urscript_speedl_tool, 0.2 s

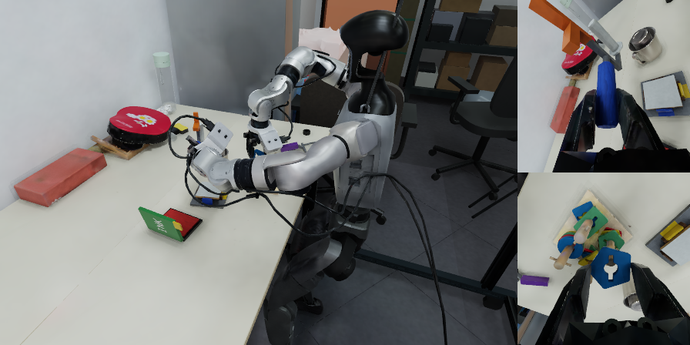R 0 504 824, -3 99 14, -88 4 -48, 42. L -160 430 717, -32 36 88, 70 71 -4, 20. Camera 627, 0 57 82, 100 0 0

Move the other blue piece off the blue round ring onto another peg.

speedl(in_tool([0.002, 0.005, 0.009, -0.01, -0.02, 0.01]), a=5) # right
rq_move(171) # right
speedl(in_tool([0.001, 0.001, 0.001, 0.00, 0.00, 0.00]), a=5) # left
rq_move(231) # left
